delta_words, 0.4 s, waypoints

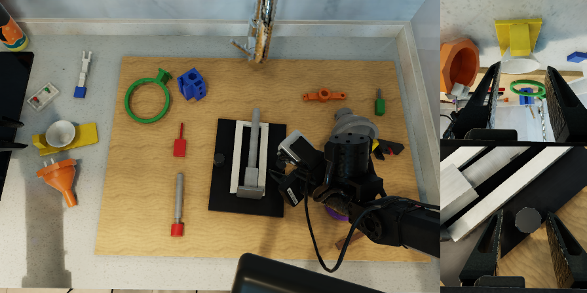R 124 663 207, -48 71 52, 73 0 68, 37. L -397 637 268, 51 84 20, -24 -8 97, 36. Camera 706, 0 93 36, 100 0 0

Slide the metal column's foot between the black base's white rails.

R right 15 up 36 near 21 tipnear 1 cw 6 open 1 L right 79 up 55 near 20 tipaway 19 cw 14 tipright 6 open 1
